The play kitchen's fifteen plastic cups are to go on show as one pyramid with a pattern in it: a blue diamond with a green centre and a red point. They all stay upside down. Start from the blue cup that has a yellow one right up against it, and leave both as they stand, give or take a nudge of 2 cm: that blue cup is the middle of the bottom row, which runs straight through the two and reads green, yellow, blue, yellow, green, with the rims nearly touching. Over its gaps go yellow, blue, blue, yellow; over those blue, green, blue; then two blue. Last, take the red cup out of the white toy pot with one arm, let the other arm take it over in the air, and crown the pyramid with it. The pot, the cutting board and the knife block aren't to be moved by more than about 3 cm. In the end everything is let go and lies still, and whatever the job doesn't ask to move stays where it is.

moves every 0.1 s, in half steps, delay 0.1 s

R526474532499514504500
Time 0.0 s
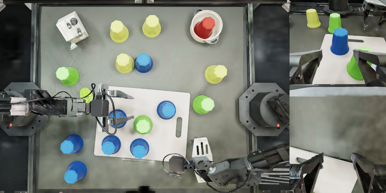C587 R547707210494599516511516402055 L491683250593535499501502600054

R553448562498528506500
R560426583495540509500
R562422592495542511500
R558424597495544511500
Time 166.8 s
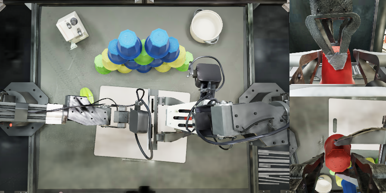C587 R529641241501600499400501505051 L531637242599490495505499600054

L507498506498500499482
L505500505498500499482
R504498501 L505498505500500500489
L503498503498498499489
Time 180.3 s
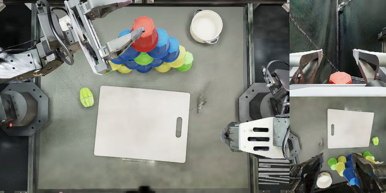C587 R547618234476597498403477505054 L492597293590474536463500593054

L473472478505502491500
L495494488
L499498489
L501498490
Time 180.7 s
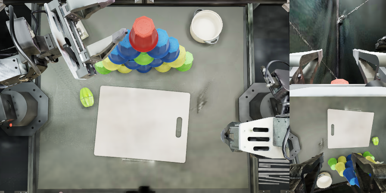C587 R547618234476597498403477505054 L489594291589470535463500593054

L500498492
L501498490
L500498492
L501498490
L501498490
L500498492
L501498490
L500498492
L501498490
L501498490
L500498492
L501498490
L501498490
L501498490
L500498492
L500500492
L500498494
L500498494
L500498494
L500500494
L500500494
L500500494
L500498494
L500498494
L501500496
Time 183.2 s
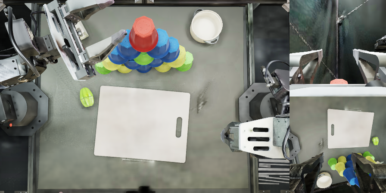C587 R547618234476597498403477505054 L489594290589469535464500593054

hold
hold
hold
hold
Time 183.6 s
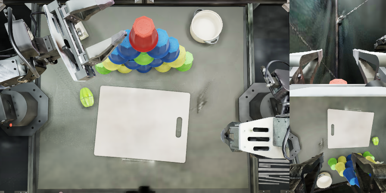C587 R547618234476597498403477505054 L489594290589469534464500593054

hold
hold
hold
hold
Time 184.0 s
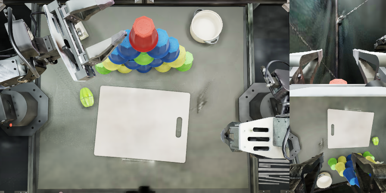C587 R547618234476597498403477505054 L489594290589469534464500593054

done
